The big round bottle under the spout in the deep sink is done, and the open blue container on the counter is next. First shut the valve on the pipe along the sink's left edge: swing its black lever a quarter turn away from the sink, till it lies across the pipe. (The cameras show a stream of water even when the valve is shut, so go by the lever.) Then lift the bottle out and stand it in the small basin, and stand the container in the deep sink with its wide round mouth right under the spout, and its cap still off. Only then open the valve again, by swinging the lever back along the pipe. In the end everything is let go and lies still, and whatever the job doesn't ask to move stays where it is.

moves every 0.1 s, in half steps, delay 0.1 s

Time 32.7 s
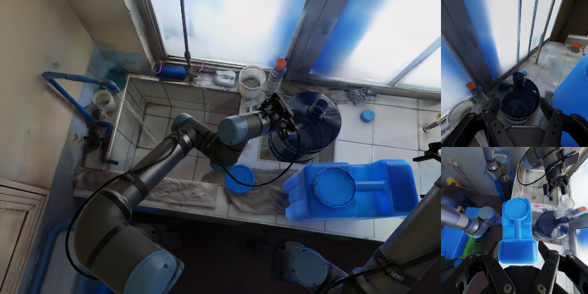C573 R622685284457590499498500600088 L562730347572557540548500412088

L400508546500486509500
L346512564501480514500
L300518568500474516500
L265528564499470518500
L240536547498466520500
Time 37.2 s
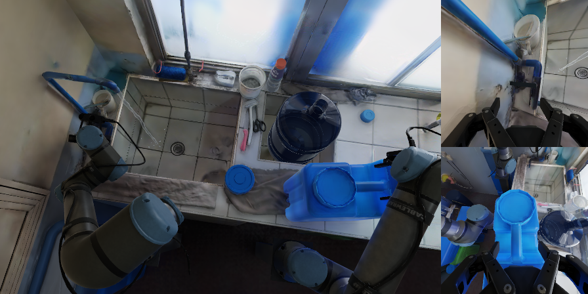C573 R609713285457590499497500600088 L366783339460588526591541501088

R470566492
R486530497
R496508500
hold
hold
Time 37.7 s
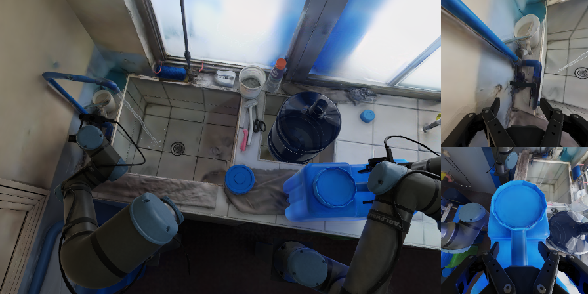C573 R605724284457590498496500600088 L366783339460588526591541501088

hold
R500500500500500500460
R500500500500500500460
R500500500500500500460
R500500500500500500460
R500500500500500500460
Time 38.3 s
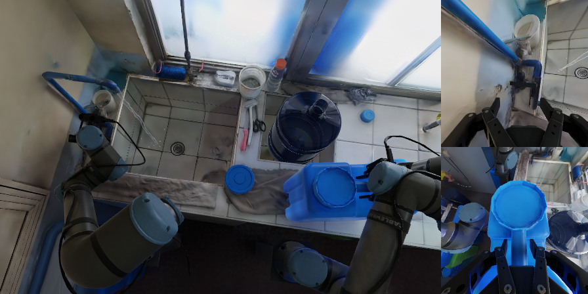C573 R605724284457590499496500600049 L366783339460588526591541501088

R500500500500500500460
R500500500500500500467
R500500500500500500467
R500500500500500500467
hold
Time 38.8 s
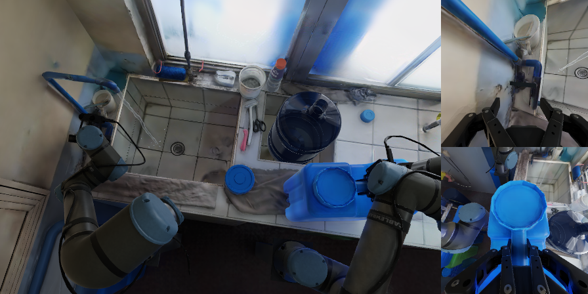C573 R605724284457590499496500600034 L366783339460588526591541501088

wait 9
R494476503
R486454504
R457424510
R433416512500502500490
R405412517
R398418518500506500490
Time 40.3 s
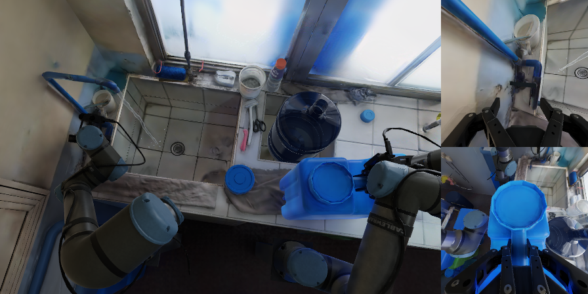C573 R596712286458591498497500600034 L366783339460588526591541501088

R389424517
R387426516500506500490
R385426515
R387426516503506499490
R387426516
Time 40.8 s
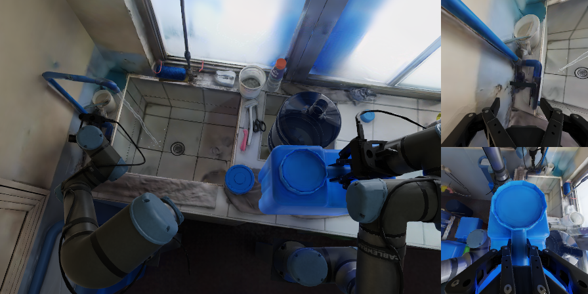C573 R572695290458591499501501600033 L366783339460588526591541501088

R387426516503506499490
R386426518
R386428518500506500490
R388428519
R386426518500506500490
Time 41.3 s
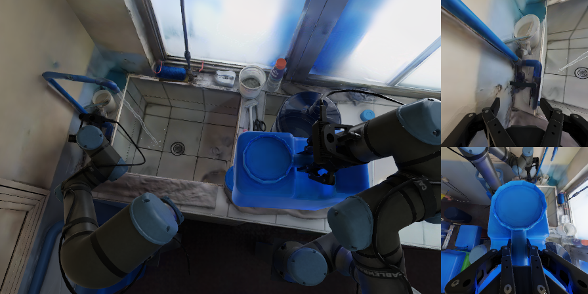C573 R546679293458591502504500600033 L366783339460588526591541501088

R408440516
R427454511
R467476506
R485488503
hold
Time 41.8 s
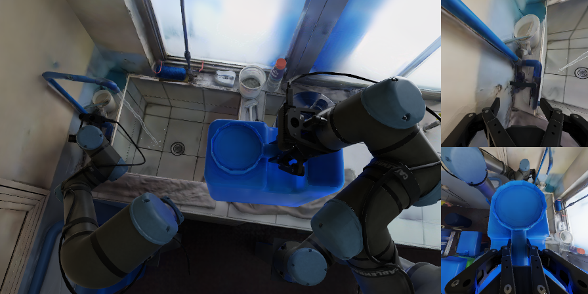C573 R530669296458591502506500600033 L366783339460588526591541501088

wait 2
R487502515
R451518553500502500490
R401544605500504500490
R353576649500506500490
R322608670500506500490
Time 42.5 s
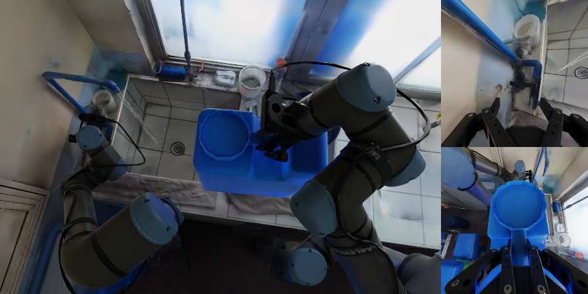C573 R519674307458591503508500600033 L366783339460588526591541501088

R309632669500508500490
R313646654500508500490
R333646628500506500490
R367628597
R414588557500502500490
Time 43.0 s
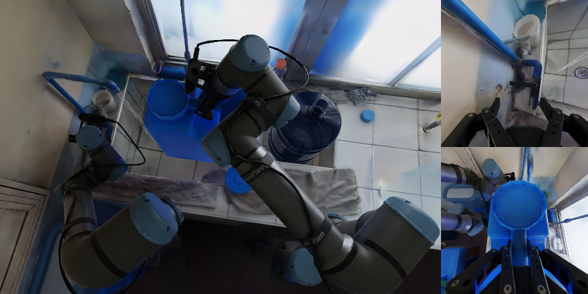C573 R479703342458591505513500599033 L366783339460588526591541501088

R461542524
R490510506
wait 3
R490512506
R467546522
R431596544
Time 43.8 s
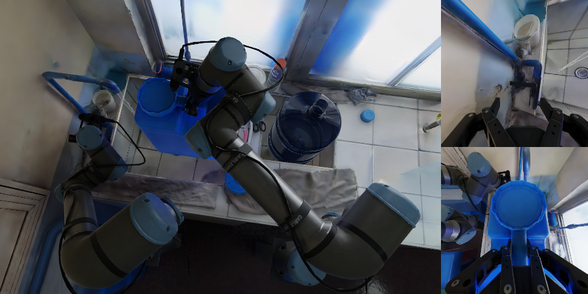C573 R471712347458591506514500599033 L366783339460588526591541501088

R402652559
R385694564
R381728559
R386744546
R400750530
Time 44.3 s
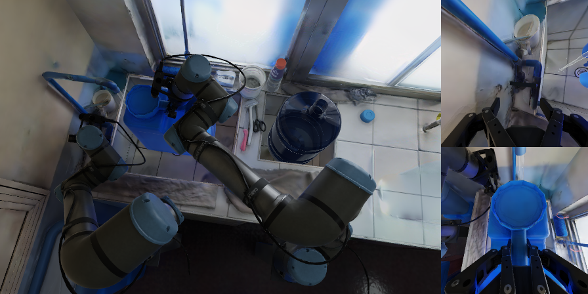C573 R448750360458591506514500599033 L366783339460588526591541501088

R418738515
R441710503
R459666495
R478606494
R489548496
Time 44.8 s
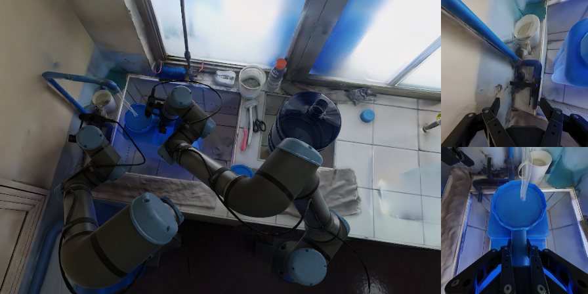C573 R433796363458591506514500599033 L366783339460588526591541501088

R497512498
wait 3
R500502500
R500504500
R500506500
R500506500
R500506500
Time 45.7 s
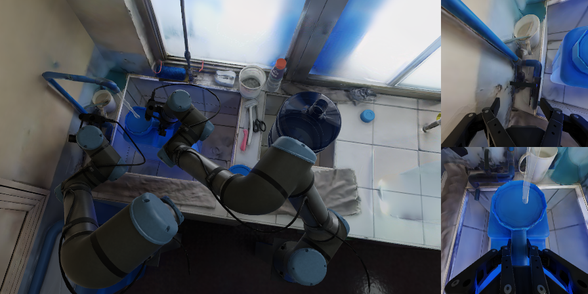C573 R432801362458591506514500599033 L366783339460588526591541501088

R500506500
R500506500
R501508498
R501506498
R503508499
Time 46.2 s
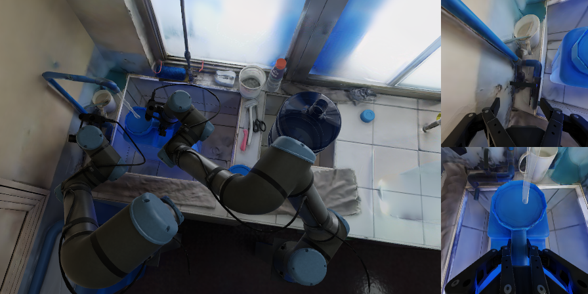C573 R432801362458591506514500599034 L366783339460588526591541501088

R500500500
hold
hold
hold
hold
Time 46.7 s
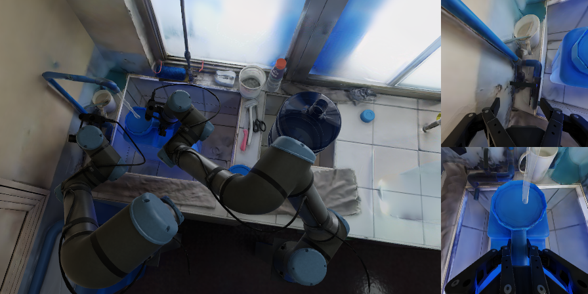C573 R432801362458591506514500599034 L366783339460588526591541501088

R500500500502500501540
R500500500502500501540
R503492499502500501540
R508482498500500500540
R520456498500500500532
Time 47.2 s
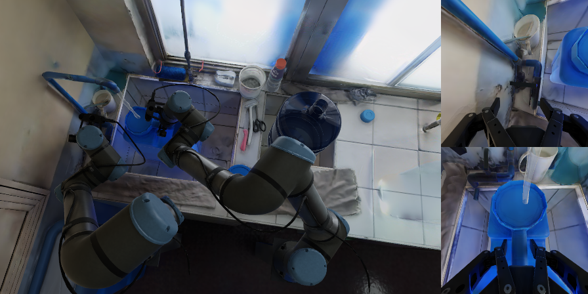C573 R432801362458590506514499599061 L366783339460588526591541501088

R530440496500500500520
R542414494500500500508
R548400493
R555388492
R555388492
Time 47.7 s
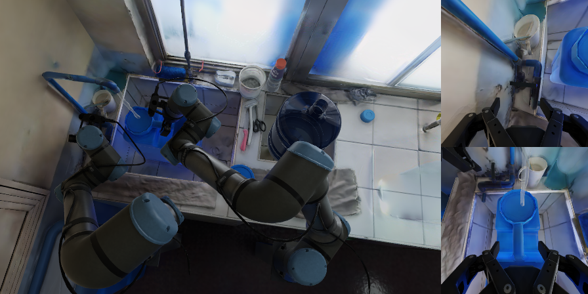C573 R440784361458591506514499599087 L366783339460588526591541501088

R555388492
R552388493
R542408494
R532430496
R517464498
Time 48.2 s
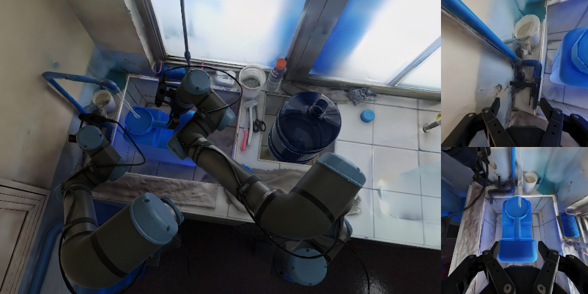C573 R450762360458591506514499599087 L366783339460588526591541501088

R507482500
hold
hold
hold
L500504504500500500460
L499506511500500500460
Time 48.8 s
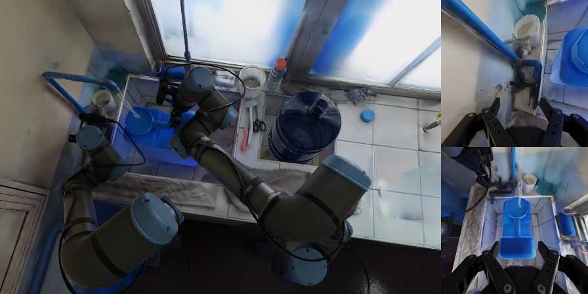C573 R452758359458591506514499599087 L366783340460588526591541501088

L495510520500500500460
L492510526499500502460
L491512527499500502460
L493512528499500502460
L492512530498500499468
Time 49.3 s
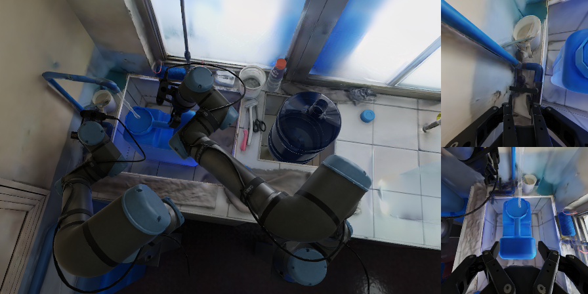C573 R452758359458591506514499599087 L365785344460588525591541500025

L492514530498500499484
L490514529498500499492
L491514527
L492512530
L492512530499500502500
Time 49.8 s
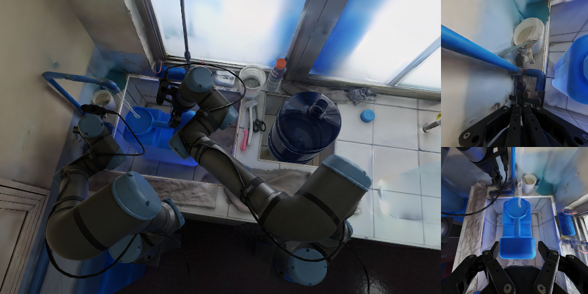C573 R452758359458591506514499599087 L364788351461589525591541500001

L493516524
L494518519
L497526510
L496528507
L498532499
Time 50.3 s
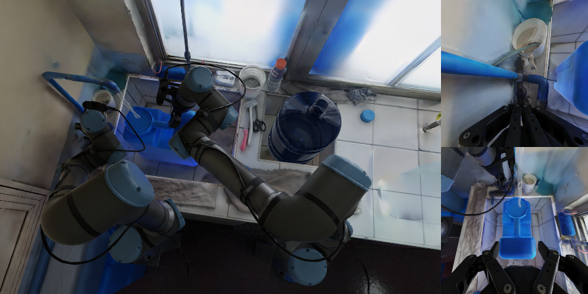C573 R452758359458591506514499599087 L363793355460588524591541499001

L498532499
L498530492
L496526491
L496516479
L496510475
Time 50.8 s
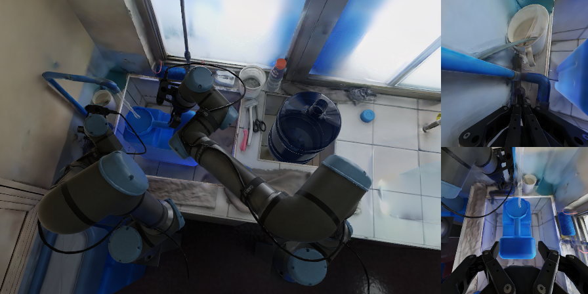C573 R452758359458591506514499599087 L362799354460588524591542499001

L496502468
L495500469
L494498467
L494500467
L494500467
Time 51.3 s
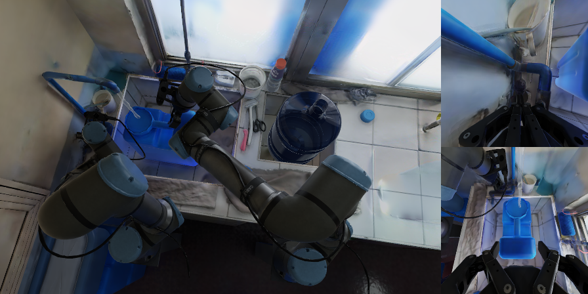C573 R452758359458591506514499599087 L361800347460588524591541499001

L496500468
L498500467
L501500466
L502500469
L502498469
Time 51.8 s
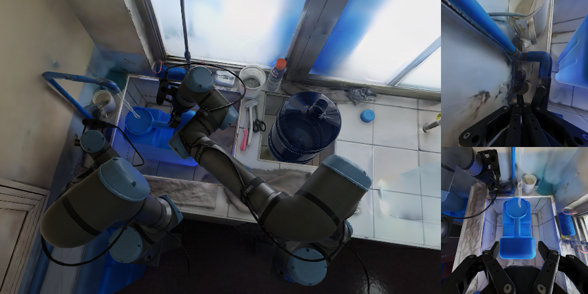C573 R452758359458591506514499599087 L361800340460588524591541499001

L506498473
L511498476
L516500484
L517500487
L512500491
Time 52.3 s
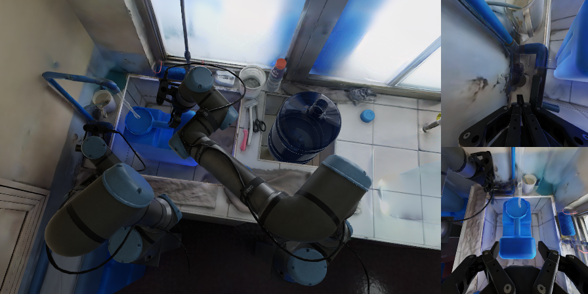C573 R452758359458591506514499599087 L363800335460588524591541499001

L509498492
L503490495
L500482496
L500452491
L500424484
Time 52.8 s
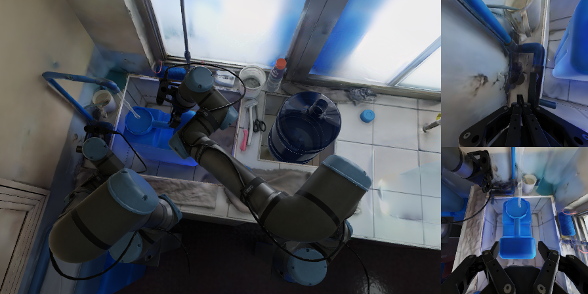C573 R452758359458591506514499599087 L364798333460588524591541499000

L504414481
L504426484
L502458492
L500480496
hold
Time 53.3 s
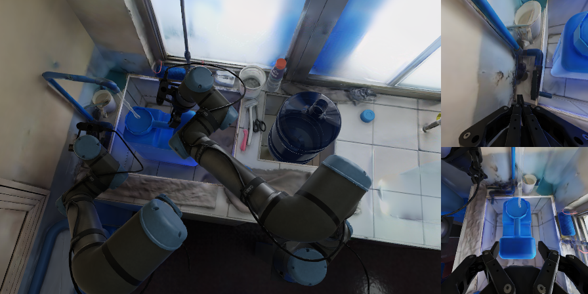C573 R452758359458591506514499599087 L365783330460588524591542499000

hold
hold
L506488497498498499540
L512476495498498499540
L524450491500500500540
L531434486500500500540
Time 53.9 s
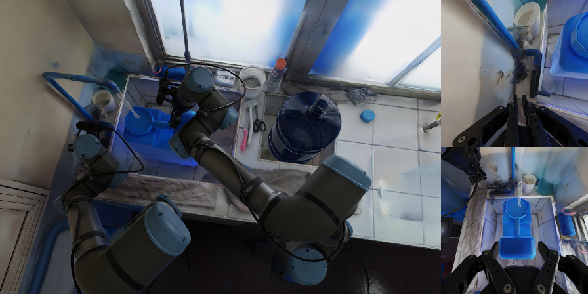C573 R452758359458591506514499599087 L366781330460589523591541500020

L538420482502500501540
L538420482499500502540
L538422482501500503536
L537422484500500500522
L529438486500500500509
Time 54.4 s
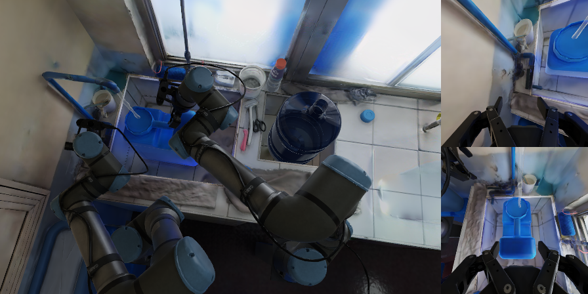C573 R452758359458591506514499599087 L375764326460589523591542499083

L522452490
L512478495
L505488499
hold
hold
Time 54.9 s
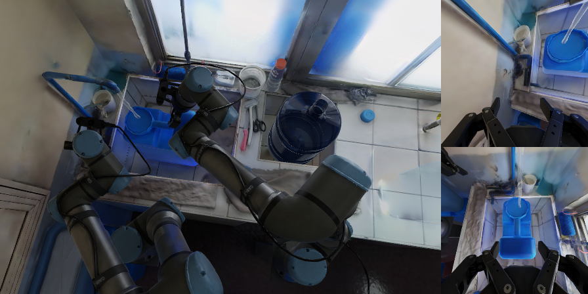C573 R452758359458591506514499599087 L378757324460589523591541499088

hold
hold
hold
hold
hold
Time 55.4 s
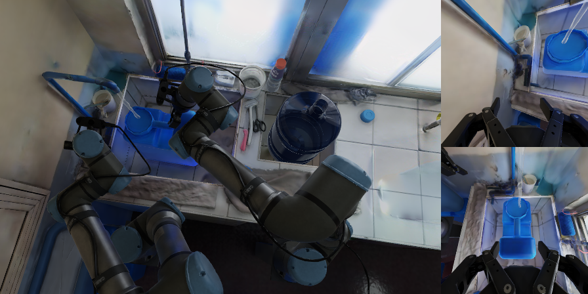C573 R452758359458591506514499599087 L378757324460589523591541499088

hold
hold
hold
hold
hold
